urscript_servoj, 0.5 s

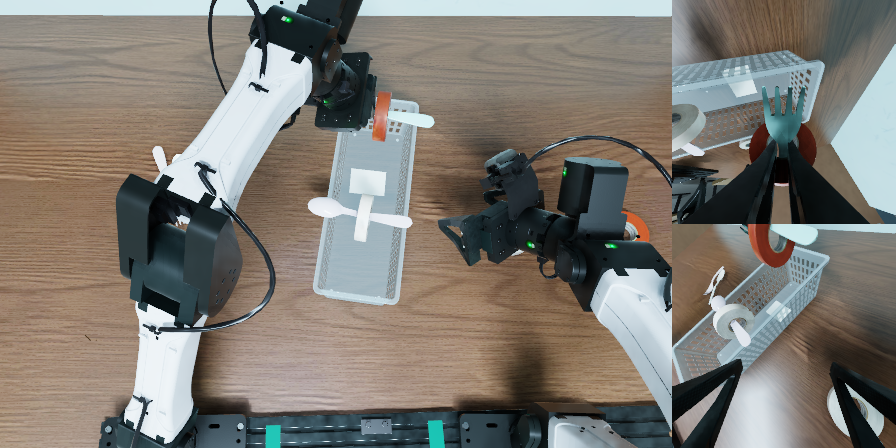R joints -1 74 38 -18 -33 -19, 311 -168 127, 51 54 -67, 54 -81 -24, 92. L joints -25 131 124 -61 21 -105, 457 -24 158, 18 -46 -87, 94 -17 28, 12. Camera 54 25 792, 34 0 -94, 0 -100 0
servoj([-0.0201, 1.2988, 0.6646, -0.3079, -0.5816, -0.3233]) # right
rq_move(2) # right
servoj([-0.4409, 2.2887, 2.1699, -1.0698, 0.3690, -1.8316]) # left
rq_move(221) # left

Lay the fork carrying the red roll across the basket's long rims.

servoj([-0.1474, 1.3593, 0.7349, -0.4801, -0.1689, -0.3169]) # right
rq_move(1) # right
servoj([-0.4649, 2.3392, 2.2552, -1.0566, 0.2092, -1.8895]) # left
rq_move(255) # left
